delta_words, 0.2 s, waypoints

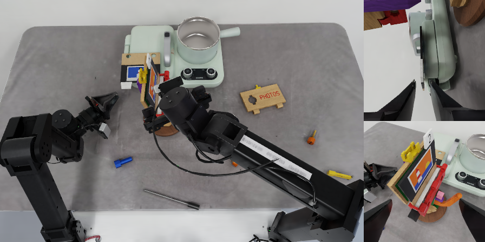R -32 600 330, -36 63 69, 89 2 45, 90. L -227 783 452, 68 0 74, 0 100 0, 16. Camera 873, 0 91 42, 100 0 0

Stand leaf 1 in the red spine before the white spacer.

R right 0 tipaway 0 open 1 L right 11 up 2 away 12 tipaway 0 open 11
